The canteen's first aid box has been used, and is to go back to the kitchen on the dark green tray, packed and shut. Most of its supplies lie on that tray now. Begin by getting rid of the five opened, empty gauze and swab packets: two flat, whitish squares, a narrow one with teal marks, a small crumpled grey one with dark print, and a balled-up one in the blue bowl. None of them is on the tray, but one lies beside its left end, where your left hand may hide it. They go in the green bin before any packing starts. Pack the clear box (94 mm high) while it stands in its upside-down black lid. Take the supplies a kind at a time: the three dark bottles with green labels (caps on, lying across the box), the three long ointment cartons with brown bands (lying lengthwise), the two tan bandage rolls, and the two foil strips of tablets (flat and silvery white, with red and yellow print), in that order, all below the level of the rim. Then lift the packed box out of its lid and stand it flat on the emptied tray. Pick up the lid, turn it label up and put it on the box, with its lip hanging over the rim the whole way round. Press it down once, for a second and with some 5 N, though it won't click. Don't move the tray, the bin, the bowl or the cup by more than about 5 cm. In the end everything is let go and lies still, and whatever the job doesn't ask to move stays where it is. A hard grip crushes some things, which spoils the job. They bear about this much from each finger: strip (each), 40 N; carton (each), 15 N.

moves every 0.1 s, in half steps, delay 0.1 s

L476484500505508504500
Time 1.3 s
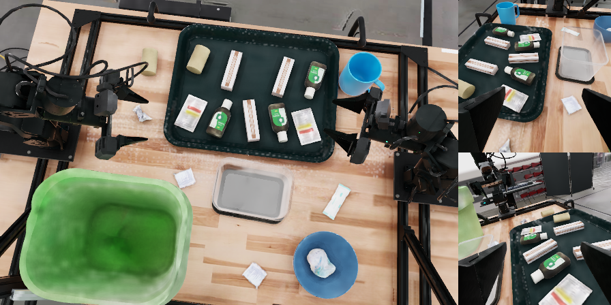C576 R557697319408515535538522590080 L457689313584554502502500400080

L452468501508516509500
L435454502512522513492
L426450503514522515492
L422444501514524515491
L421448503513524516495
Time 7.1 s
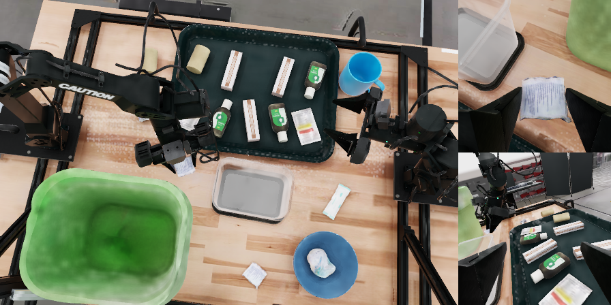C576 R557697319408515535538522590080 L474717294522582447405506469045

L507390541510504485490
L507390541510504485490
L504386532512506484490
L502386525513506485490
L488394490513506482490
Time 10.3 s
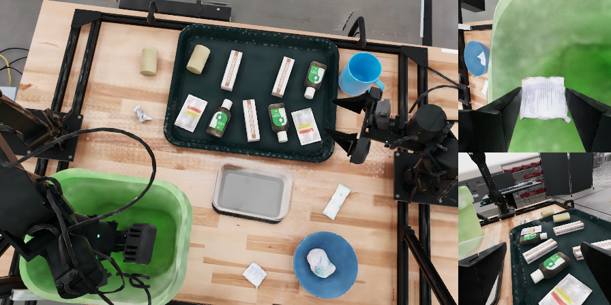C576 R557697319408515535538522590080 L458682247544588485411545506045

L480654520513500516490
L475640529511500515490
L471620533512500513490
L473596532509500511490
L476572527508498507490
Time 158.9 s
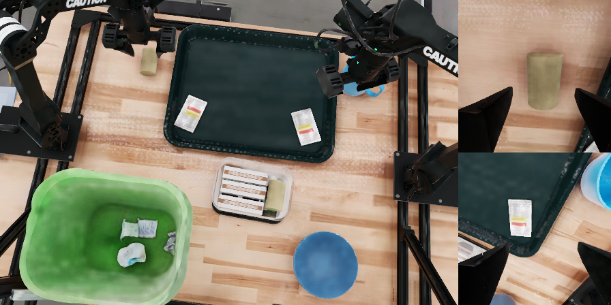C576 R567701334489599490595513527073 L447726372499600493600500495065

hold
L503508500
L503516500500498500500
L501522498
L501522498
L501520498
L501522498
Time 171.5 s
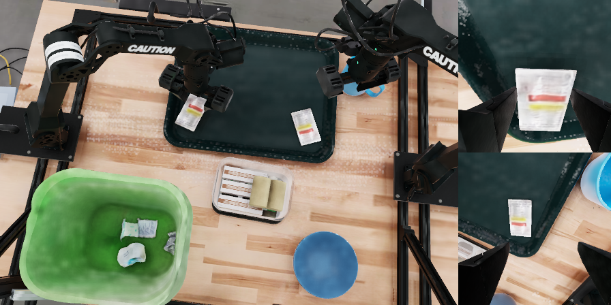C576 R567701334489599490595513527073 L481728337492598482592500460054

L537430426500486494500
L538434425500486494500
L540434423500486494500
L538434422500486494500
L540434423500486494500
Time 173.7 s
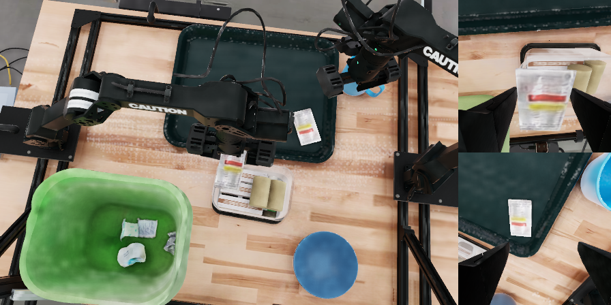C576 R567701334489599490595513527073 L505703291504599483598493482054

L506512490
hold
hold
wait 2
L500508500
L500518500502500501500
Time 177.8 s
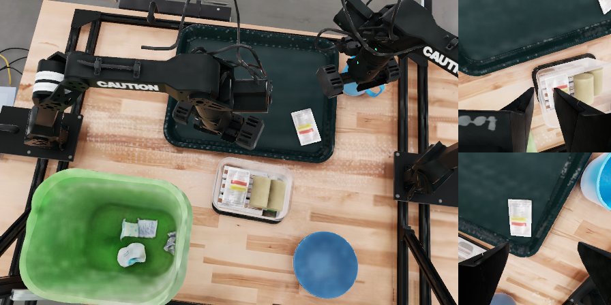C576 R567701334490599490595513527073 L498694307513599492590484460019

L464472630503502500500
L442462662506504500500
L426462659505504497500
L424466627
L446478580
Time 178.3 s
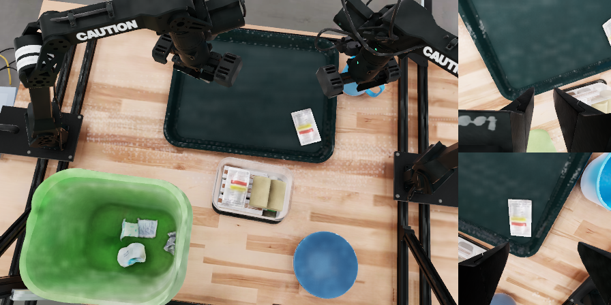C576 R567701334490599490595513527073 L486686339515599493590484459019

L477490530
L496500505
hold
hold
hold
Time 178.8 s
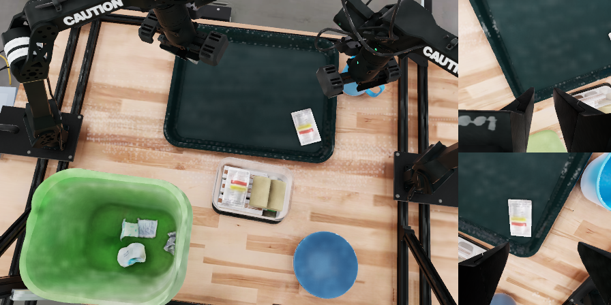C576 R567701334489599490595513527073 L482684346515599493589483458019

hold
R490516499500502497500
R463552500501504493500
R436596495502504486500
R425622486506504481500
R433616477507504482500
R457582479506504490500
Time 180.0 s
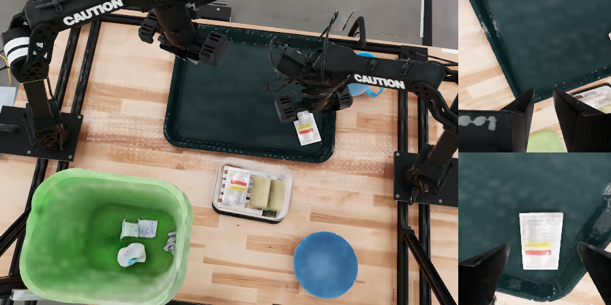C576 R552728329503600494597499524073 L482684346515599492589483458019

hold
R500508500
R497514500
R497520500
R497520500
R500522500
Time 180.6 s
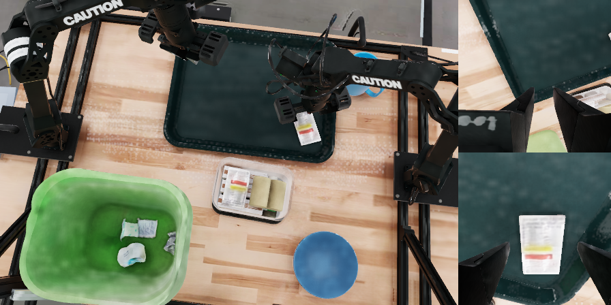C576 R551730329503600494597499524073 L482684346515599493589483458019

R498520499
R500522500
R500522500
R500516500500500500495
R500510500500500500495
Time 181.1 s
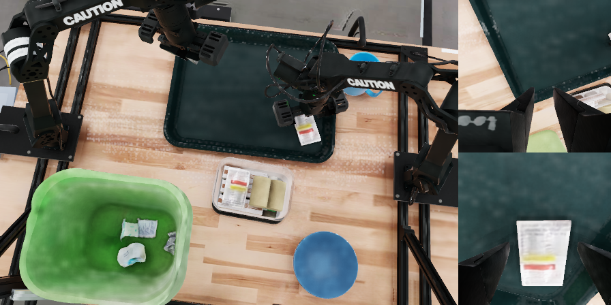C576 R551735329503600494597499524073 L482684346515599493589483458019

R500506500500500500492
R500508500500500500494
R501506498500500500480
R500504500500500500483
R498504499498500499489
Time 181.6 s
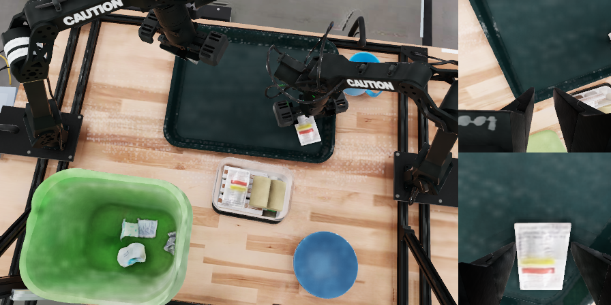C576 R552736330503600495597499523057 L482684346515599493589483458019

R498504499498500499494
R498504499500500500494
R498504499500500500494
R500470497500500500504
R500436494
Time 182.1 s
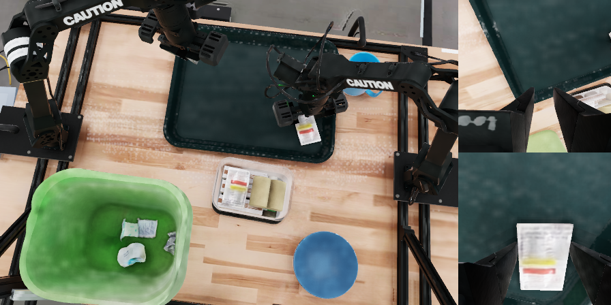C576 R551735330502600495597499523055 L482684346515599493589483458019

R476420476500508503500
R454424458500518503500
R439432445500524503500
R439438442500526503500
R438440441502526504500
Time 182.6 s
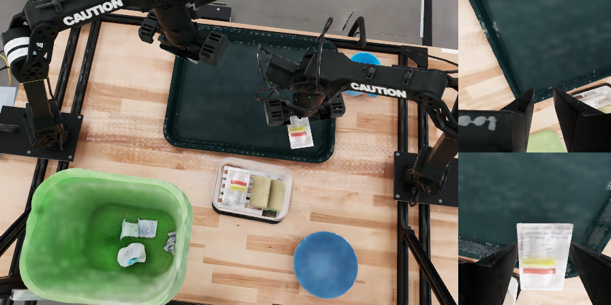C576 R542718321501600495599500511055 L482684346515599493589483458019

R438438441502526504500
R438438441500526503500
R438438441500526503500
R439438442500526503500
R438438441500526503500
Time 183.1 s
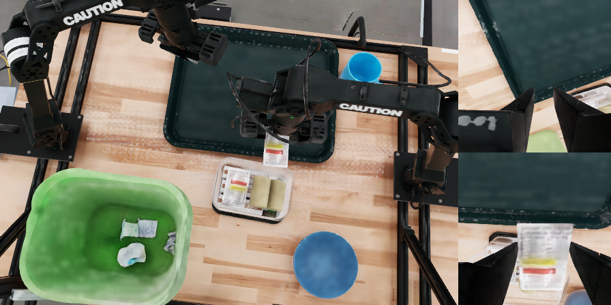C576 R526702306497600496599502489055 L482684346515599493589483458019

R461462466500516503500
R488490490
R500502503
hold
hold
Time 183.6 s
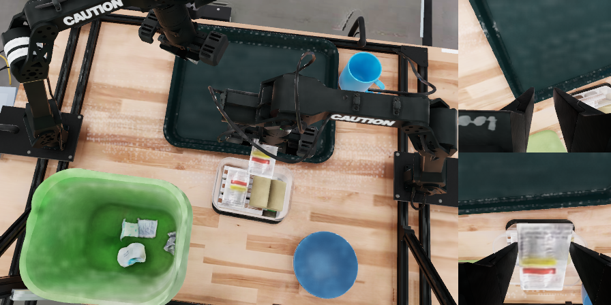C576 R520696301496600496598504480055 L482684346515599493589483458019

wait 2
R478514486
R435544449
R407570415
R424564423
R466532463
R491504495
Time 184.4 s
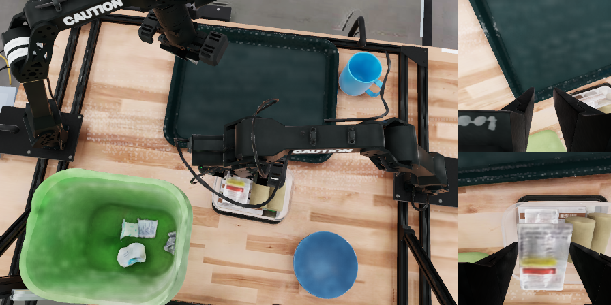C576 R506708287496600496598503480055 L482684346515599493589483458019

hold
hold
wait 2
R501510498
R501516498
R500522500
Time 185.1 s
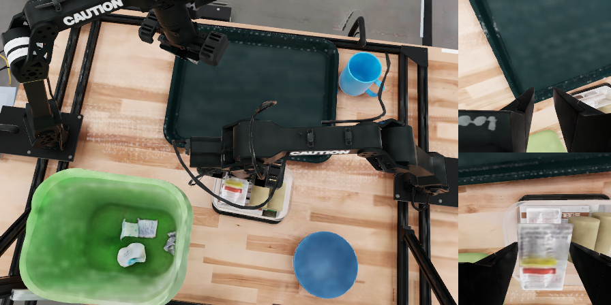C576 R505709287496600497598503480055 L482684346515599493589483458019

R497522500
R499522502
R500520500
R500520500
R498520499
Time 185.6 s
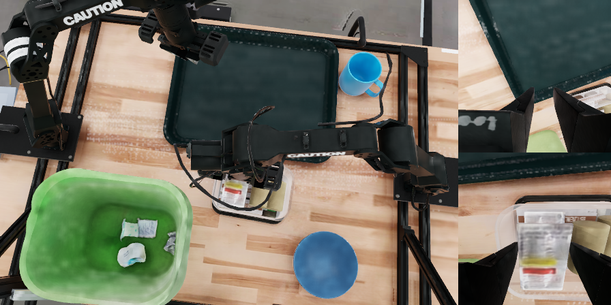C576 R505715287496600497598503480055 L482684346515599493589483458019

R498520499
R501522498
R500524500
R499522502
R500512500500500503514
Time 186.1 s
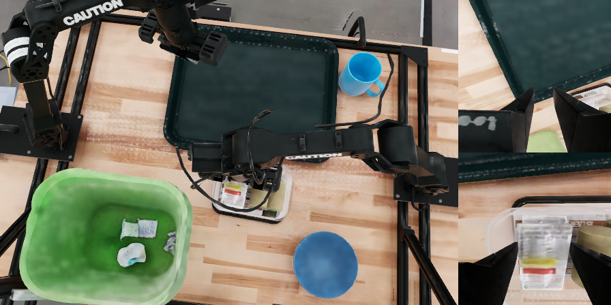C576 R505720287496600497598503480055 L482684346515599493589483458019

R501504498500498500508
hold
hold
hold
hold
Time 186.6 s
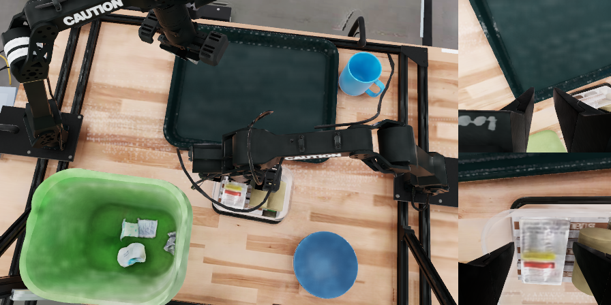C576 R505721287496600497598503480063 L482684346515599493589483458019

hold
R500474500
R502446501
R514426502498504506500
R527424499496506510500
R548436499493508518467
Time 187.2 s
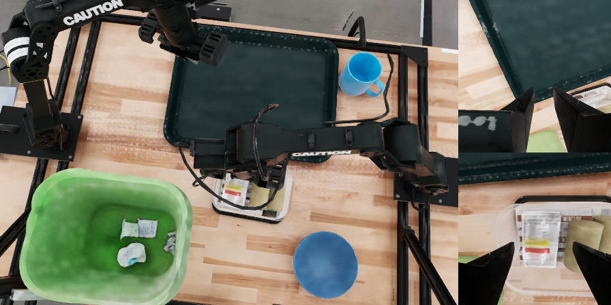C576 R507711287494600496598505479063 L482684346515599493589483458019

R564446500490512523467
R544472501494508516479
R513490500498502506500
hold
hold
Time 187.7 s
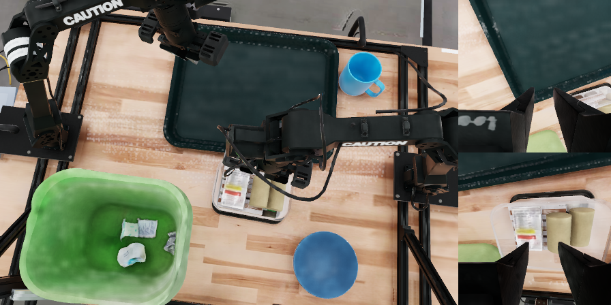C576 R516702287482598492595515473031 L482684346515599493589483458019

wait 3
R499498504502502501500
R498496517499504507500
R493492536495506515500
R491486553492508522500
R494480569492512528500
R498476585494514534500
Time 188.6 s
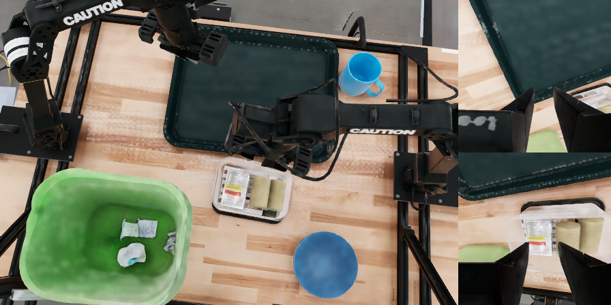C576 R514700295471595490591524468031 L482684346515599493589483458019

R504472596497514540500
R515468605500516545500
R525462609505516546500
R538460609511514549500
R550456607516514548500
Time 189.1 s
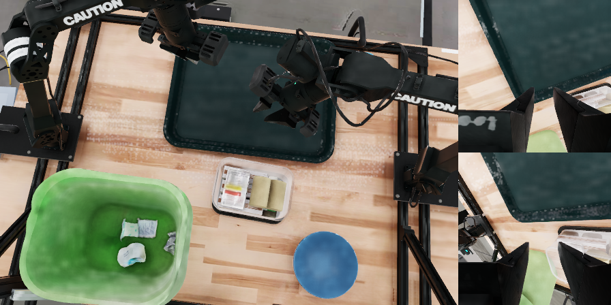C576 R518691321438578496571555457031 L482684346515599493589483458019

R563456599523514547500
R573456590527514542500
R579458574531512537500
R581460562534512534500
R579468547535512530500
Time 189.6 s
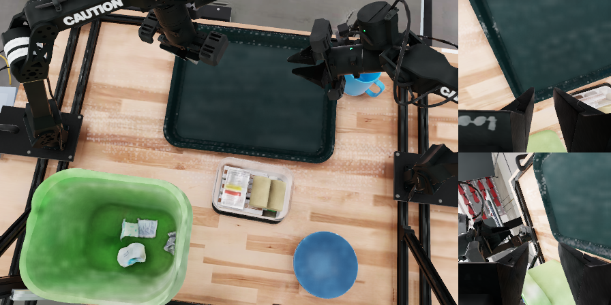C576 R536680344414548519540585466031 L482684346515599493589483458019

R573474534534512524500
R567478523531510519500
R554484515526508512500
R539488507519504509500
R521492503512502505500
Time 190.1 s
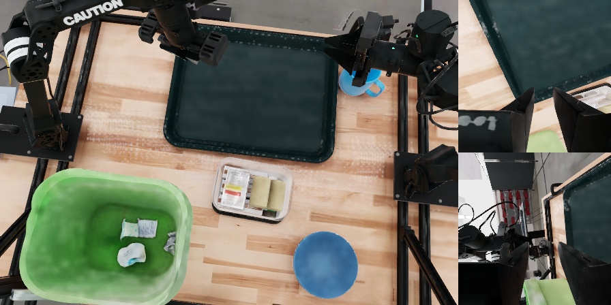C576 R552674351410525536522597487031 L482684346515599493589483458019

R508496499
hold
hold
hold
hold
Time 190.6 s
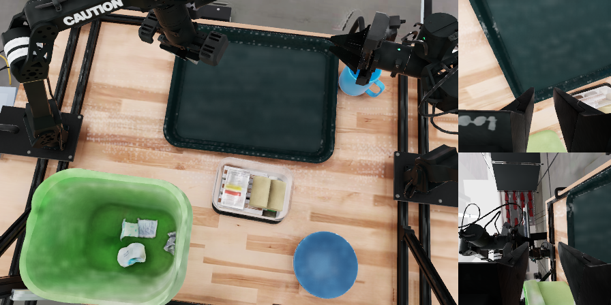C576 R554673351410522538520597491031 L482684346515599493589483458019

hold
L507502495503506500500
L528510482505522497500
L557522462510544495500
L582534439512562492500
L596542416515576489500
L603550393517586486500
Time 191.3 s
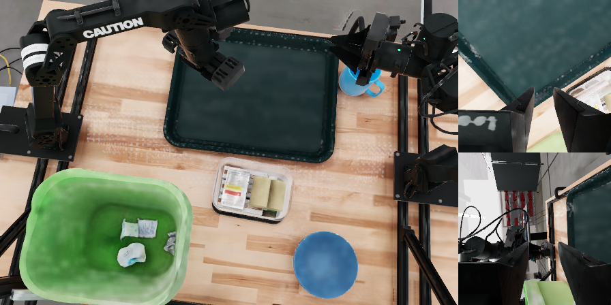C576 R554674351410522538520597491031 L494689336517598493570483430019

L600552378519588484500
L588556367517588486500
L576552370516580485500
L555548381515570486500
L537536405510552488500
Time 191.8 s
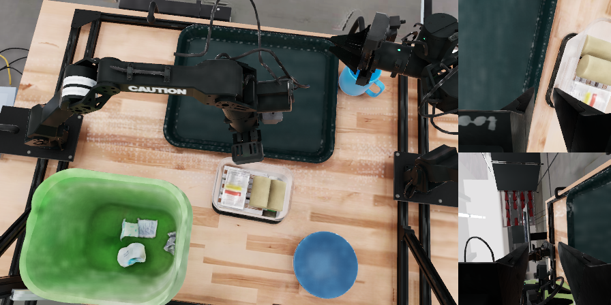C576 R554674351410522538520597491031 L514703305524597490502489401019

L521520442507532492500
L508510478504512498500
L504502498
hold
hold
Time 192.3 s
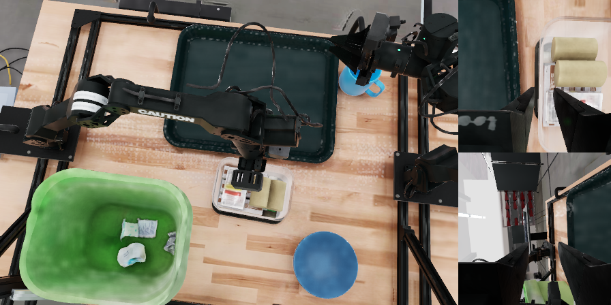C576 R554674351410522538520597491031 L518707294526596489482494402019

hold
hold
L500510500
L500520500
L501526498
L501524498
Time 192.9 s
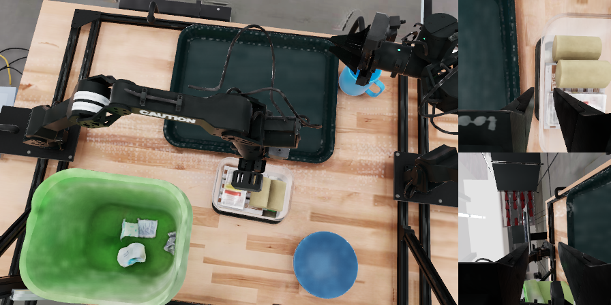C576 R554674351410522538520597491031 L518710294525596489482494402019

L500522497
L501522498
L501522498
L501524498
L500526497
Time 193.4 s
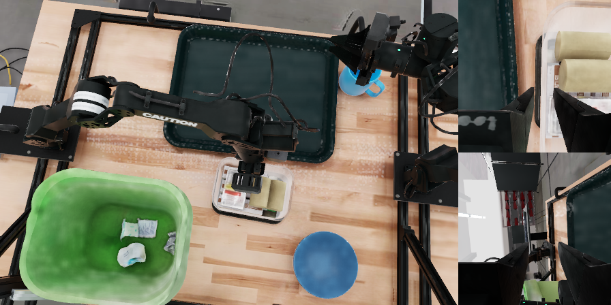C576 R554674351410522538520597491031 L518716294526596489482494402019

L501524498
L500524497
L501522498
L500516500500500500481
L500504500500500500481
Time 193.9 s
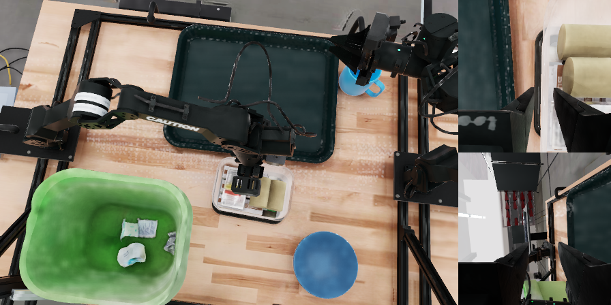C576 R554674351410522538520597491031 L518721294526596489482494402014

L500500500500500500492
hold
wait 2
L498466509
L495432515500498500498
L494418547498492499498
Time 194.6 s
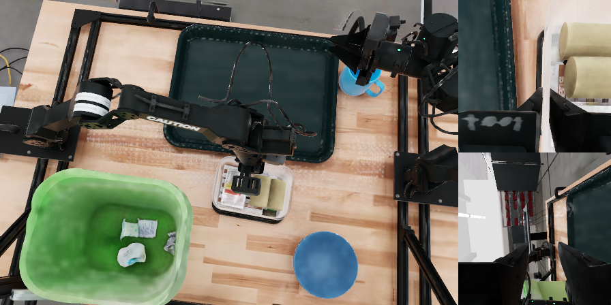C576 R554674351410522538520597491031 L518719295524596490482494402002

L488422575500488497498
L494458556500490497498
L498484517
L501496493
L501496496
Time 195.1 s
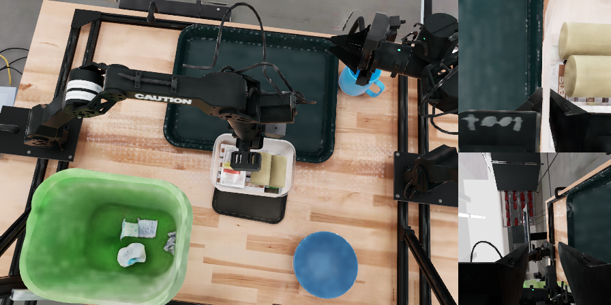C576 R554674351410522538520597491031 L516708305526596492488494401002

L502496501
L502496501
hold
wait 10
L501504520
L500510579
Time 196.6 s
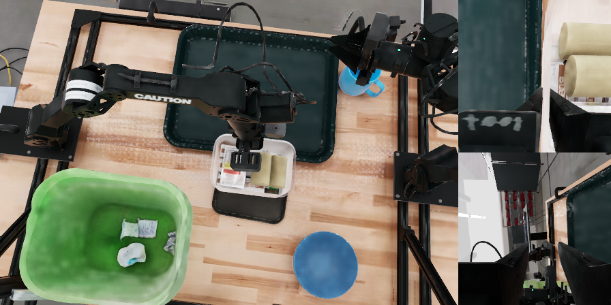C576 R554674351410522538520597491031 L517707305526596491488494401002

L494518651502500501498
L480522697
L465522705
L457520672502502501498
L466516610
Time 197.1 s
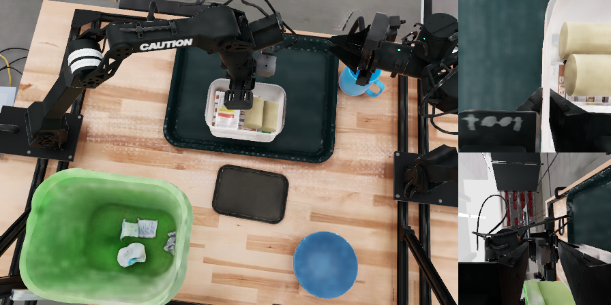C576 R554674351410522538520597491031 L512712345526596491489494401002

L485506542
L499500504
hold
hold
hold
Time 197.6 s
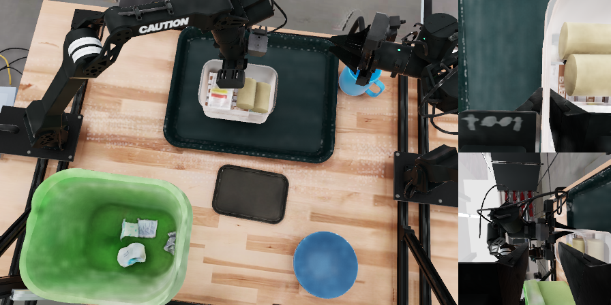C576 R554674351410522538520597491031 L509713354526596491487494401002

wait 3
L500508500
L502518501
L500524500
L501524498
L500522500
